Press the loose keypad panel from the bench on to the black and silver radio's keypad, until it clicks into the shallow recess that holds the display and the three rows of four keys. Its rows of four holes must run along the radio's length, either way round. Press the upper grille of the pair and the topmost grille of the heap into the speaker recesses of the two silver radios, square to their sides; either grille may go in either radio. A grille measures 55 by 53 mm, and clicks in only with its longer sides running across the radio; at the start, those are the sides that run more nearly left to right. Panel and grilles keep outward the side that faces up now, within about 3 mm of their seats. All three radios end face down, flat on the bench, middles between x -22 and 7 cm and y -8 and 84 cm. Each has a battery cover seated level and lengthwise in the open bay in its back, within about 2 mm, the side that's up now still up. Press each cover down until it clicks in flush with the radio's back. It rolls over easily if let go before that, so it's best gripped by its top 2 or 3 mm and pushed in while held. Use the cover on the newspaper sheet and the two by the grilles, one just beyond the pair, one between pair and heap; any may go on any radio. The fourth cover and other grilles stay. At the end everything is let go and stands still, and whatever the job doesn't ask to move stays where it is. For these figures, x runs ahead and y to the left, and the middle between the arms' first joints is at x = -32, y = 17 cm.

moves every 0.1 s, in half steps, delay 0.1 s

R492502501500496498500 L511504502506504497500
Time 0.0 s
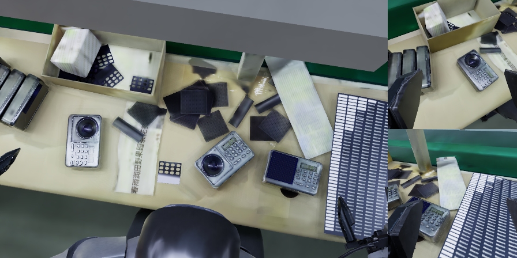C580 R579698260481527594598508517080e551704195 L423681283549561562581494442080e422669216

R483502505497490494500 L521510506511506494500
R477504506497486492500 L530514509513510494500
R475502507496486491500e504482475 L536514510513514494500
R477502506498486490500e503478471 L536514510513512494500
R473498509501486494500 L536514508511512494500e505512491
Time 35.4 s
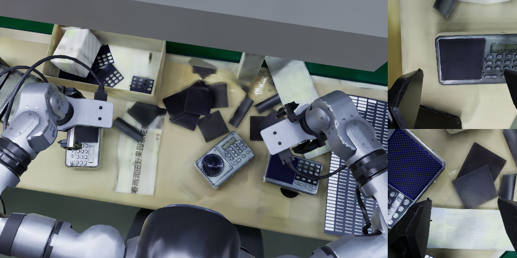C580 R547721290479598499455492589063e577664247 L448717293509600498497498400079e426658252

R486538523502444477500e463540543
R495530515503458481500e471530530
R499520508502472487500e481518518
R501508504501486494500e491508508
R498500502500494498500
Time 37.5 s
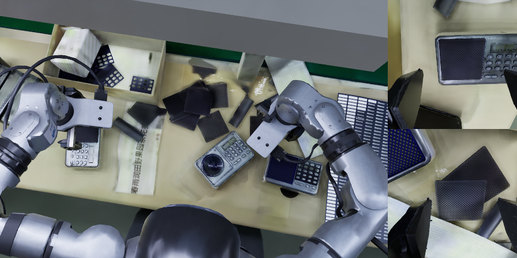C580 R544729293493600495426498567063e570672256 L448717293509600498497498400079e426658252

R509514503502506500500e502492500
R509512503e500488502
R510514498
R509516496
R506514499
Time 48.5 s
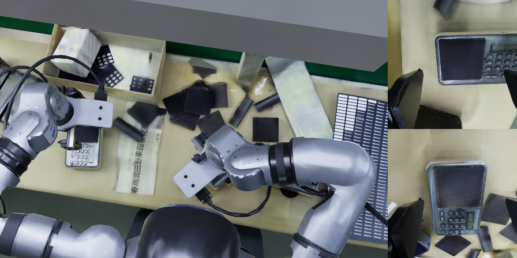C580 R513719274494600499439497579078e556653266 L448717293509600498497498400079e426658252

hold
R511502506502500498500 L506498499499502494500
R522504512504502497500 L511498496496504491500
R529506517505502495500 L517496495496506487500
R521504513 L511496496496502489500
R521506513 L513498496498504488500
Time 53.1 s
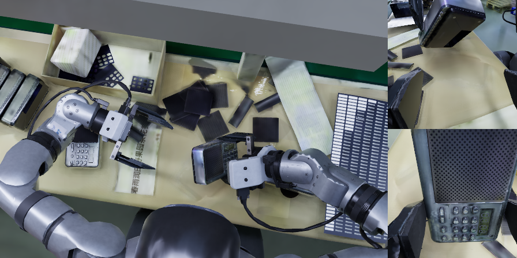C580 R514712277421558520498465594070e582663238 L490710280591518462460506408079e432680262

R484472499502516544490 L521472494498502476500
R487478498500512535490 L515478495499502482500
R489480496501510530490 L515478493499502482500
R489480498501510530490 L517476493499502482500
R489482496501510530490 L519474493501502482500
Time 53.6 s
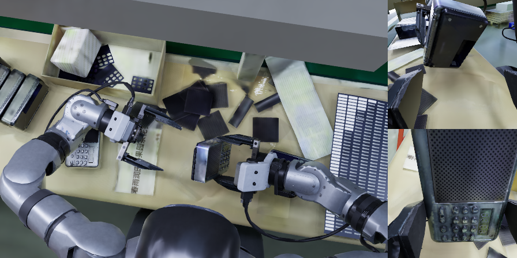C580 R512709277412536529517466593070e582667235 L494706279592505460460511409079e434683263

R491484497500506522490 L513480494500502486500
R493486495500506520490 L511482494500502488500
R493486495500506520490 L511482494500502488500
R493488495500506520490 L511480494500502488500
R493486495499504518490 L511480496500502490500
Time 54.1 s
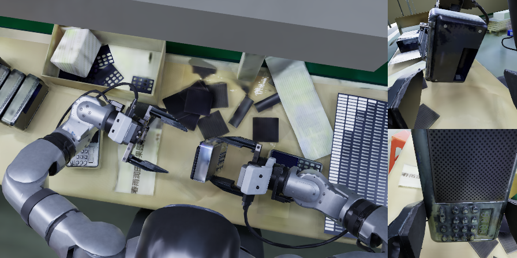C580 R510707277409523535527469591070e582671234 L497703277591497458459515410079e435684264

R495488495499504516490 L511482496498500490500
R495488495499504516490 L511482496498502490500
R495490497500504512490 L508486497501500492500
R495490497500504512490 L508488497501500494500
R495490495500502510490 L508486497501500494500
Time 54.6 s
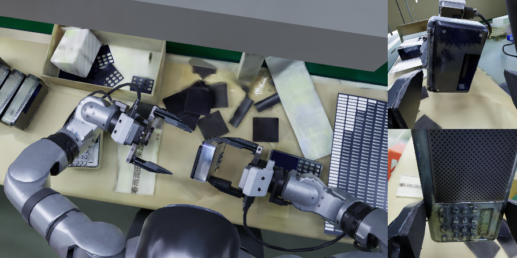C580 R510705277409515538533472590070e582673234 L498700277590493457459517410079e435685264

R495490495498502513490 L507488495501502494500
R495488497500504512490 L508488497503502493500
R495488495499504514490 L509486496503502493500
R495488495500504514490 L509486496503502493500
R495488495500502514490 L509486494503502491500
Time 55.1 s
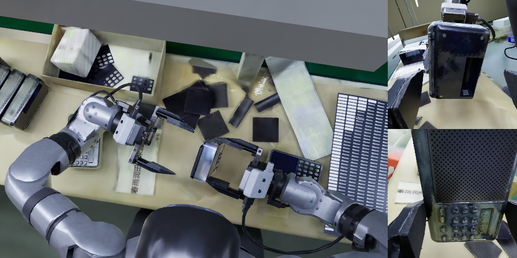C580 R509704276409509540537474589070e582675234 L500698276590490457459519411079e436685264

R495488497500502512490 L509486494503502491500
R495488497500504512490 L509486494503502491500
R495488497499504514490 L509488494501502494500
R497490494500502510490 L507490495
R497490496499500508490 L506492497
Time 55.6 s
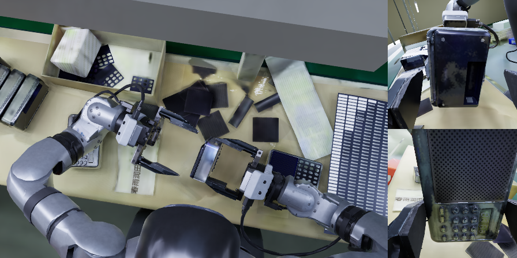C580 R509703276410503543541476588070e581677233 L501697276589487456459522411079e436685265

R499492496 L504494497
R499494496 L502494498
R497494494 L502496498
R497496494 L502496498
R497496496 L502496500
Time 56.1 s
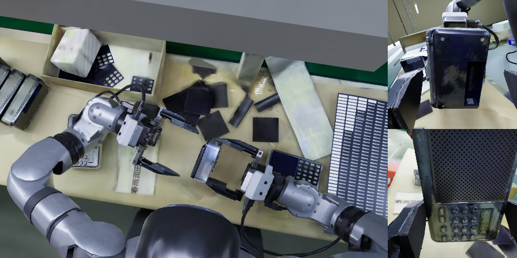C580 R509703276410502543541477588070e581678233 L501696275589487456459522412079e436685265

R498496498
hold
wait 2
L512502498501498494500
L524504496502494489500
L519506495503496491500
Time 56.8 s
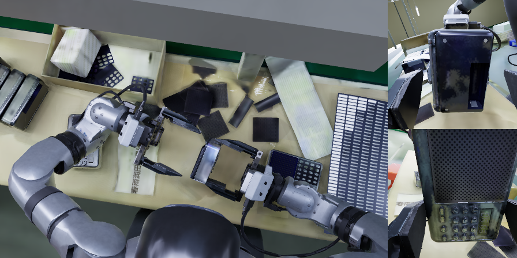C580 R509702276409501542541477588070e581678233 L503695275588484456460524411079e437686265

L515506493
L517506493
L519506491
L516504489
L513504492
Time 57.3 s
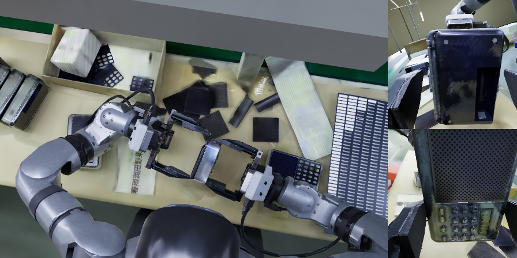C580 R508702276409501542541478588070e581678233 L507696274589482458463526411079e439688266

L513504492
L513504492
L513504492
L511504492
L505504493500500502479
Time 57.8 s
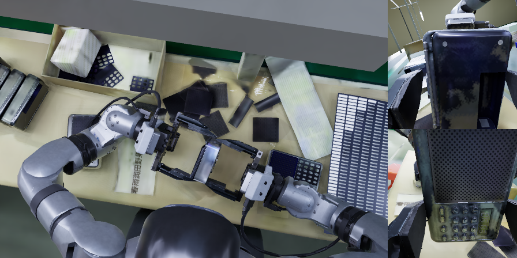C580 R508702276409501542541478588070e581678233 L510695273589482458463526411079e439688266

L501504496500500502479
L502504498500500502488
L502504498500500502488
L500504498500500502488
hold
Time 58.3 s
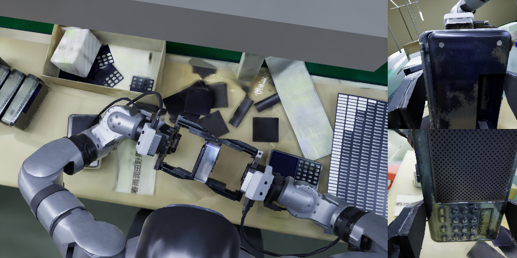C580 R509702276410500543542478588070e581678233 L510696272589482458463527411070e439688266

hold
hold
hold
R500500498500500500514
R500500498500500500510
R500500498500500500508
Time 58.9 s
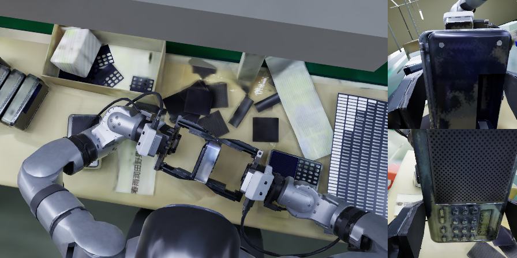C580 R508702276409500542541478588075e581678233 L510696272589483458463526411070e439688266

R502504502
R502504502
R502504502
R513504496 L496498503
R523504492 L493498505
R530500487 L489498508498500500490
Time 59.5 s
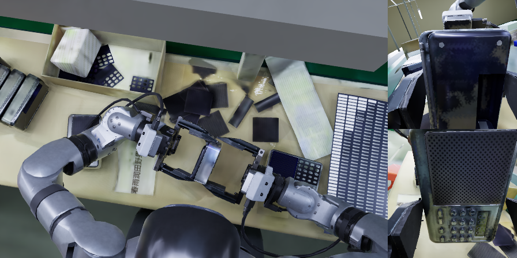C580 R509702275410500543542478588079e581677233 L510696272589483457462526411070e439688266

R532500486 L486500511
R532500484 L486500511
R521500490 L491500508
R518494489 L494504503505502503490
R520488486 L494510501512506508490
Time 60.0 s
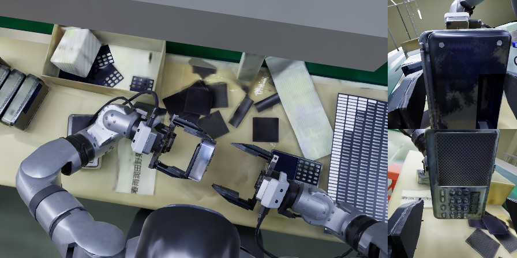C580 R515702273409500543541477588079e583675229 L508697273588483457461525411070e439688266

R524484484 L494514499516508511490
R521478482 L493518497517510515490
R516484489 L495514497512506512490
R509492494 L493520497519510517490
R502498498 L489526494526516522490
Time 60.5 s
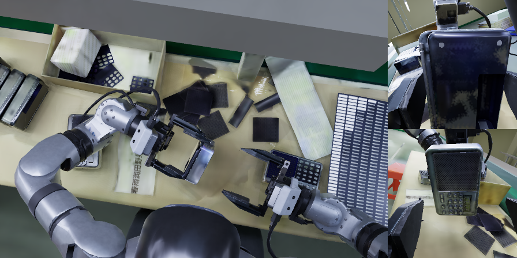C580 R519699270409501542541477588079e584670227 L507699272586494450454530417070e439686267

R502500500 L487532494532520529490
L484536493532520529490
L485536495532520529490
L483536495534520529490
L483534497534520529490
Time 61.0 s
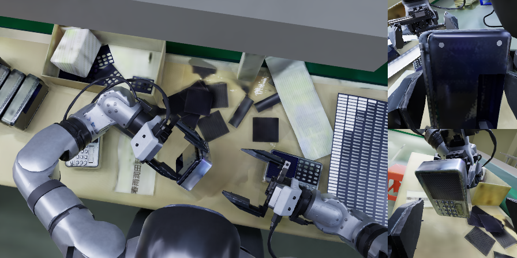C580 R519698270409500542541477588079e584670226 L504705270576522439436538433070e439682269

L483534495534520529490
L485532495534520529490
L483534495535520528490
L485532497535520526490
L487530496533520527490
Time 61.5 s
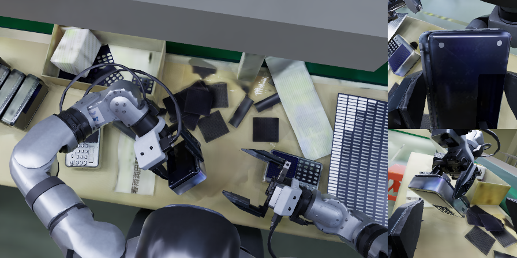C580 R519698270409500542541478588079e584670226 L500711269559552438419538455070e440677271

L489528496533520527490
L489528496535520526490
L489526498535520526490
L489524498535520526490
L492524499535520526490e510494508
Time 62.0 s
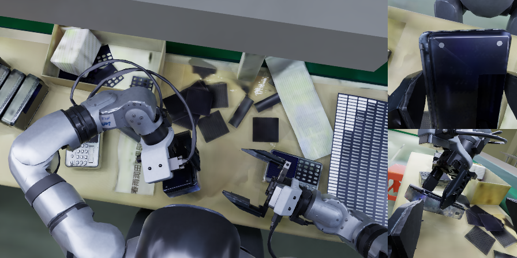C580 R519698270409500542541478588079e584670226 L498717268536577447407530479070e441672273

L491524497535522526490e514496510
L494520501537520524490
L494516503537520524490
L496512503523512516490
L496514503521512517490
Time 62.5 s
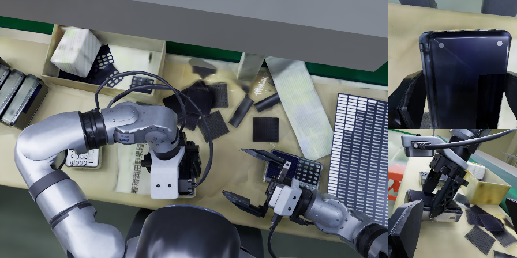C580 R519698270409500542541478588079e584670226 L496721266514592464401515501070e444671276

L497514505526514518490
L499512504523514516490
L497512507516506511490
L499512506509502506490e514486508
L501512506507502505490e513484506
